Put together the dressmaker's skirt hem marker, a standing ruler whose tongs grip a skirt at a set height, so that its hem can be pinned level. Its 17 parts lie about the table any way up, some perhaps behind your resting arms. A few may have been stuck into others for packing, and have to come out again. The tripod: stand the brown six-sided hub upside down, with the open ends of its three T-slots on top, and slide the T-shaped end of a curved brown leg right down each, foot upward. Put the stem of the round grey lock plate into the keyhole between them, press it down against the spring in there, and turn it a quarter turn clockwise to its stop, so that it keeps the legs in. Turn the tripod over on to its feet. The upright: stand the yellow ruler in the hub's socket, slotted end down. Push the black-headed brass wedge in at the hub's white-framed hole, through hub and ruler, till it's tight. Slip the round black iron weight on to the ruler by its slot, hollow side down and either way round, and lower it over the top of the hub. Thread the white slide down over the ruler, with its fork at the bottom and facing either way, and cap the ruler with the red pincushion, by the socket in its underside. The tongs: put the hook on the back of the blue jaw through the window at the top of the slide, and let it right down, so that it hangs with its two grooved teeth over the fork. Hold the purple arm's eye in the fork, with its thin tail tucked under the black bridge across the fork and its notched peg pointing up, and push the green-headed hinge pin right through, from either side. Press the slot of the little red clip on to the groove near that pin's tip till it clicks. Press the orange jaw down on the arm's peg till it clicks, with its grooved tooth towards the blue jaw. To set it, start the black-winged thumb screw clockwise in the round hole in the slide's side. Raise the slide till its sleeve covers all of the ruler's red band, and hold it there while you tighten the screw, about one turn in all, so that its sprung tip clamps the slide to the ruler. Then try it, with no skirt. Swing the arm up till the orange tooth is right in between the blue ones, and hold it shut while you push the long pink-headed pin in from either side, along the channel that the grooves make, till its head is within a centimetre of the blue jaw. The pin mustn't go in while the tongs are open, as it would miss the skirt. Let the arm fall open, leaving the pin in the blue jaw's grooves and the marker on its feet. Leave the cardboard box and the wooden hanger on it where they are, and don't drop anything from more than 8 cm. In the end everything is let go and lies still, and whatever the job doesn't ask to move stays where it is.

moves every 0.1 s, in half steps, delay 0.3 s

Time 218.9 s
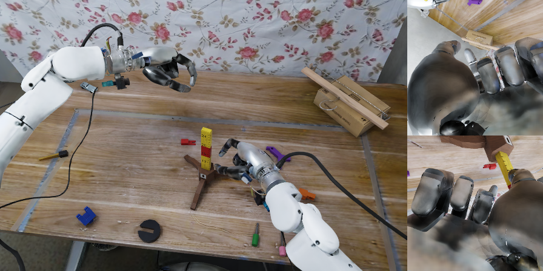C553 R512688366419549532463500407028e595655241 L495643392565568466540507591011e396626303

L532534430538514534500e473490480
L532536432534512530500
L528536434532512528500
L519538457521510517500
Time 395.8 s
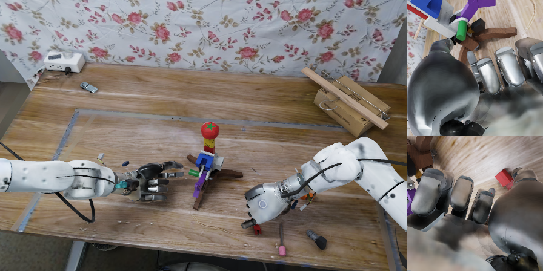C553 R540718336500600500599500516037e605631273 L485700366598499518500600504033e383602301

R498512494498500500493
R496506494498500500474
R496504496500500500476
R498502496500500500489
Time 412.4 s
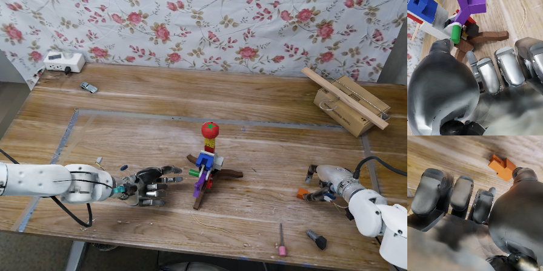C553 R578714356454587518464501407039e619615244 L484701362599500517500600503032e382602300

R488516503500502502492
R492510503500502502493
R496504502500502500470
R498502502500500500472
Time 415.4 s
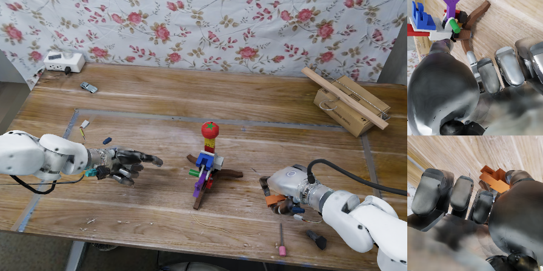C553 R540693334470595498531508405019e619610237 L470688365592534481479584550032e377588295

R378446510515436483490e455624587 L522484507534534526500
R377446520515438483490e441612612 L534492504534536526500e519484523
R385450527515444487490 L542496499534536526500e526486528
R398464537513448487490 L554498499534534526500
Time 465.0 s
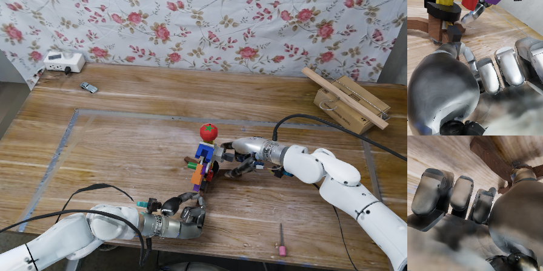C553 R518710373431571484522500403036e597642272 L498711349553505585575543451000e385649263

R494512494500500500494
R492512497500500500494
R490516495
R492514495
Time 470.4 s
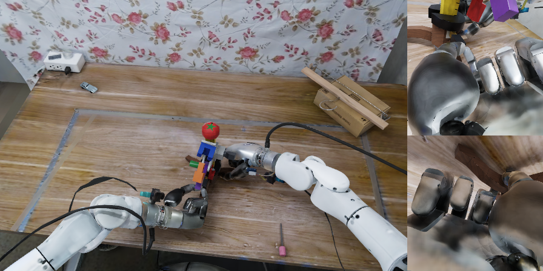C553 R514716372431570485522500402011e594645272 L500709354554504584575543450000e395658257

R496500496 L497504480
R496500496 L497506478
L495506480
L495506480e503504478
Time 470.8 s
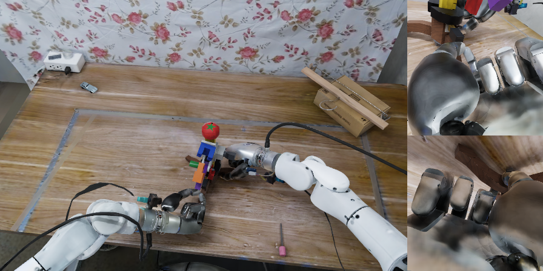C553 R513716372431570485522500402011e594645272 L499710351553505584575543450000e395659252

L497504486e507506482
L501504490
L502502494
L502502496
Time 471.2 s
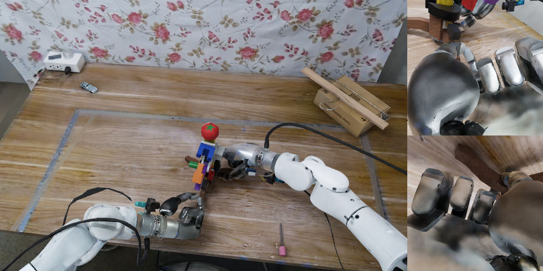C553 R513716372431570484522500403011e594645272 L497711348553505584575543450000e395659250

L502502496
L504502496
L502502496
L502502496
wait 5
R500500500500500500525
R500500500500500500525
R506500504500500500514
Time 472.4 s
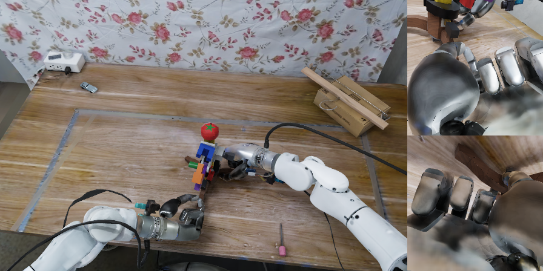C553 R513716372431570484522500403011e594645272 L498711348554505584575543450000e396660249

R511490513
R527474514
R541456513
R551446517
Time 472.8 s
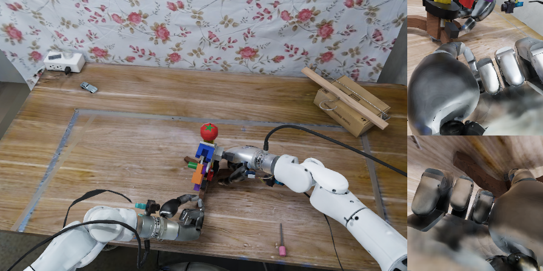C553 R513717370431570482523499403029e595645271 L498711348554505584575543450000e396660249

R549446515
R531464514
R515480515
R505488512
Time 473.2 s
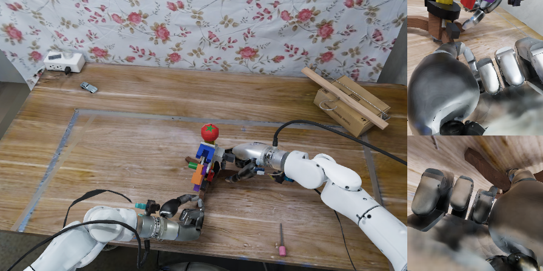C553 R519712369431570482523498403029e598642270 L498711348554505584575543450000e396660249

R505488512
R505488514
R507488514
R505490512
R505492510
R502496506
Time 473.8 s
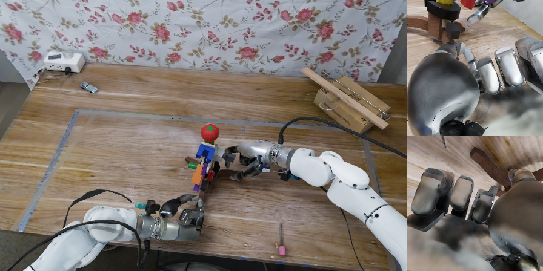C553 R522709370431570483523499403029e600641270 L498711348554505584575543450000e396660249

R502498504
hold
hold
hold
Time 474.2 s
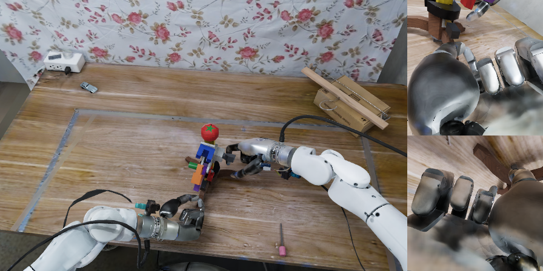C553 R522708371431570484523500403029e600640270 L498711348554505584575543450000e395659248

hold
L472484494513498515500
L443466488526494530500
L430450500532490534500
L427444513534490536500
L424434539538490538500
L423428557543488539500
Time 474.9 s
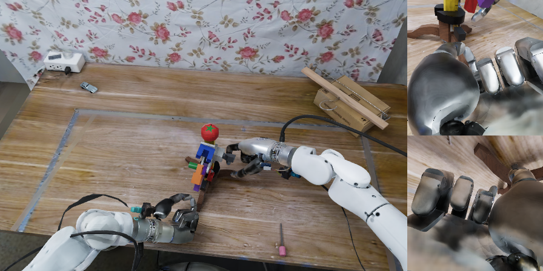C553 R522708371431570484523500403029e600640270 L491707347551502586569559458000e391656245

L420422571545488541500
L424422571543488539500e474474530
L432414568545488539500e478476531
L440404562547490539500
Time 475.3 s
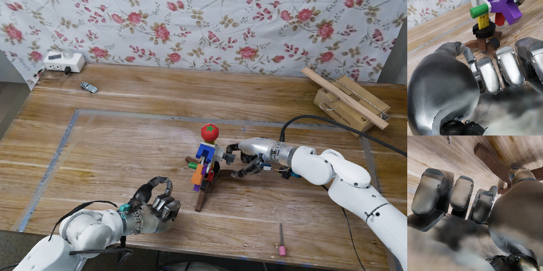C553 R522708371431570484523500403029e600640270 L474693357544490589550585485000e384651243

L457386545546492535500
L466372532546490533500
L477362523548492529500
L481360519548492529500
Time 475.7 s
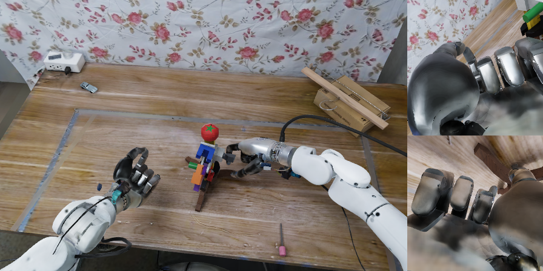C553 R522708371431570484523500403029e600640270 L460674370542473587523595519000e381647248

L479360517546492529500
L479358519548492529500
L477354521548492531500
L475354524548490529500
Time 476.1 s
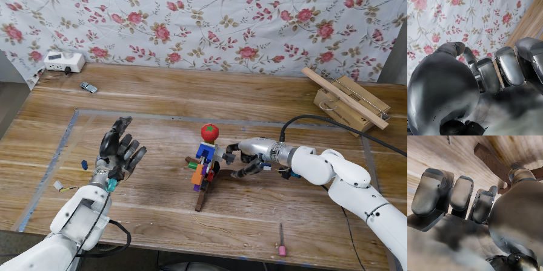C553 R522708371431570484523500403029e600640270 L454643375546452575497584555000e380645252

L486358507552492531500e507506516
L499364492552494533500e511512509
L520386467550494529500
L539398445552496529500
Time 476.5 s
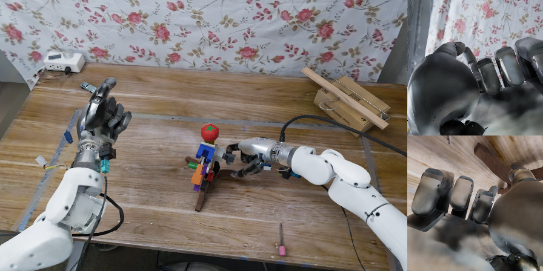C553 R522708371431570484523500403029e600640270 L452613377555440557477555580000e379644256

L556408432552500531500
L560412428550502531500
L559410426550502531500e515514509
L559408426552500531500e513512515
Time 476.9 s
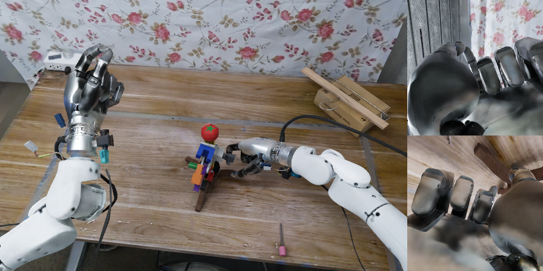C553 R522708371431570484523500403029e600640270 L459591366569437535467515593000e381645258

L552406429552498529500
L555404426554500531500
L557422426554502533500
L560442428552502535500
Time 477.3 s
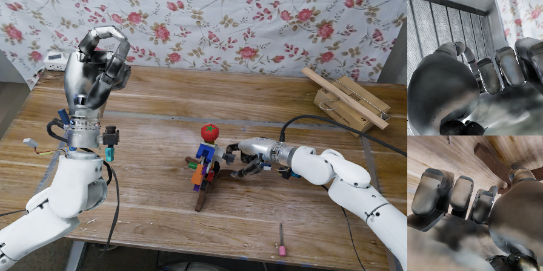C553 R522708371431570484523500403029e600640270 L473574350583446512469473591000e382645262

L560488438550502537500
L560520440551502539500
L561550452547502539500
L561562450545504539500
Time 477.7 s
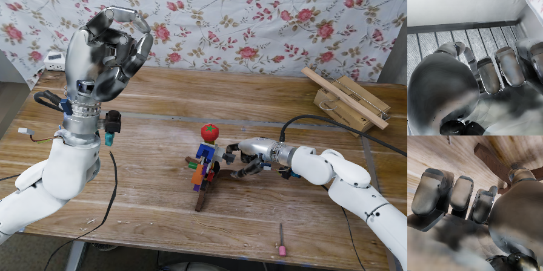C553 R522708371431570484523500403030e600640270 L486564333594468493483435574000e381641270

L563566452545504541500
L563564450547502541500
L561562450547502539500
L559562450545504539500
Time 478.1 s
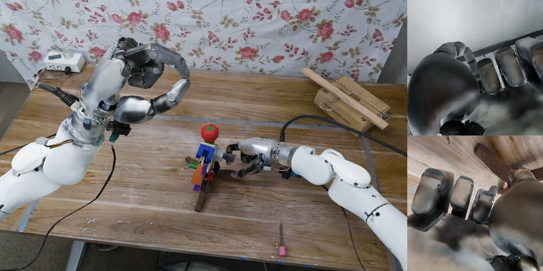C553 R522708371431570484523500403030e600640270 L498576323599496486504414552000e381637275

L546574469545504541500
L535584488545504543500
L512600527541500545500
L495610548539498546500
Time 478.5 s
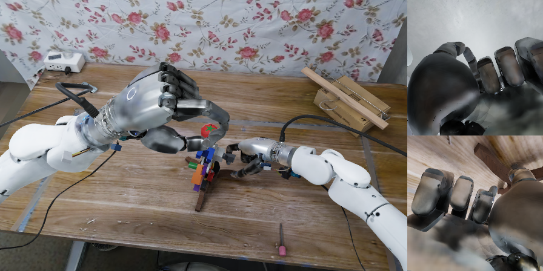C553 R522708371431570484523500403030e600640270 L510591313594531488532408521000e381633281

L486618565539494544500e512480531
L484620565537496544500e516488531
L486610563533496542500
L486602563533496540500
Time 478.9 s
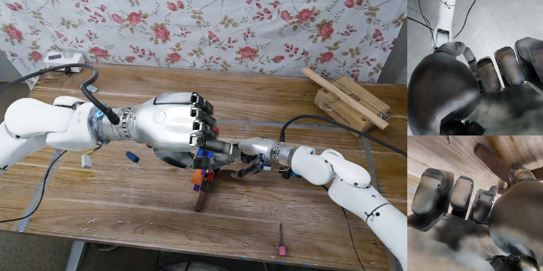C553 R522708371431570484523500403030e600640270 L512615318579562502562422496000e383628288

L486584563526498530500
L486568563520498525500
L486550561515498519500
L486538557513498515500
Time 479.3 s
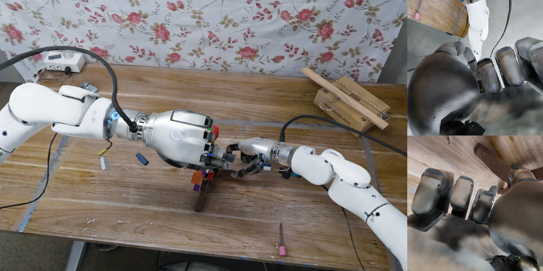C553 R522708371431570484523500403030e600640270 L508642333554581523584449481000e386625294

L486534557511498511500
L485536555509498511500
L485536555509498511500e509476521
L485534555509498513500e508472524
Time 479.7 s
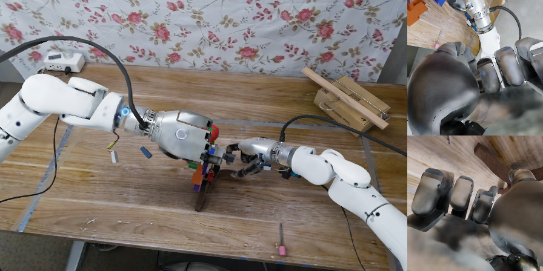C553 R522708371431570484523500403030e600640270 L505652344544584532590461478000e389624298

L482536559509496515500
L484536559509496513500
L494518532504500506500
L501502508
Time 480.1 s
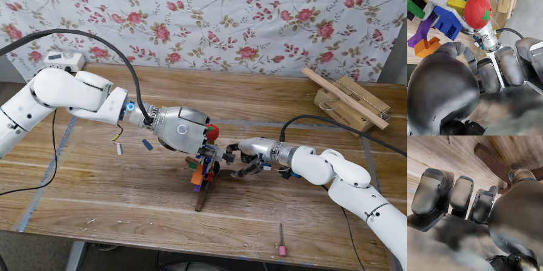C553 R522708371431570484523500403030e600640270 L501660355535585538593471478000e391621302

L502496500
hold
hold
L502506502
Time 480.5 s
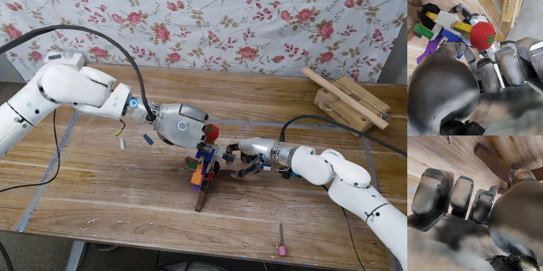C553 R522708371431570484523500403030e600640270 L499664360532586541594476478000e393620304

L502514502
L502516500
L502516498
L500514498
L500514500e494494498
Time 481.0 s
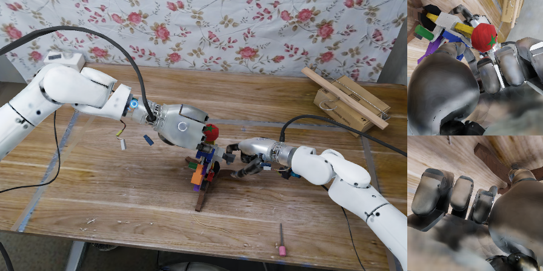C553 R522708371431570484523500403030e600640270 L500666361532586541594476478000e394621304

L500512500e494492500
L496512500
L498504502
hold
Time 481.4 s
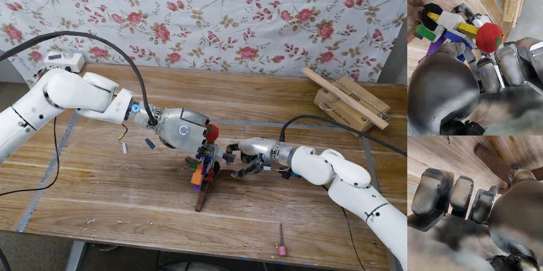C553 R522708371431570484523500403030e600640270 L500668360532586541594475477000e393621304

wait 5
L494482496
L487460491
L483458489
L484468493
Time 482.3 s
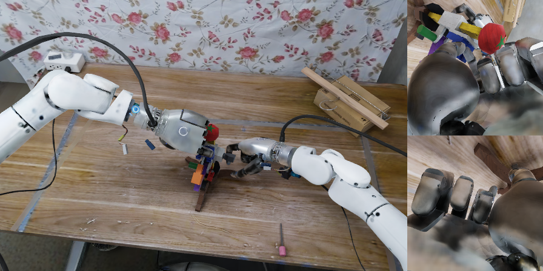C553 R522708371431570484523500403030e600640270 L500668360532586540594476478000e393620304

L486482493
L490486493
L489486491
L489486491e484482493
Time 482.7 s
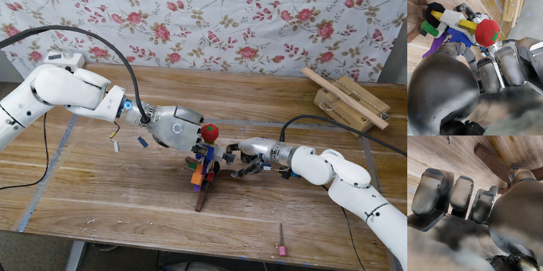C553 R522708371431570484523500403030e600640270 L496663358531586541595476478000e390618302

L490486493e484480493
L492490495
L498490496
L502492496
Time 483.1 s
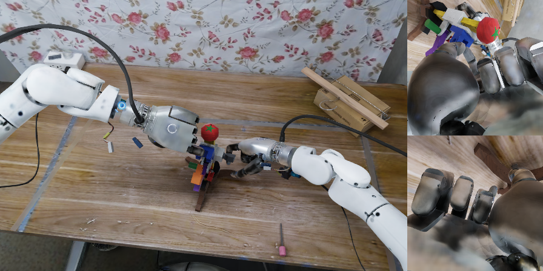C553 R522708371431570484523500403030e600640270 L494662357531586541595476478000e387616301

L504492496
L504492498
L504492498
L504494498
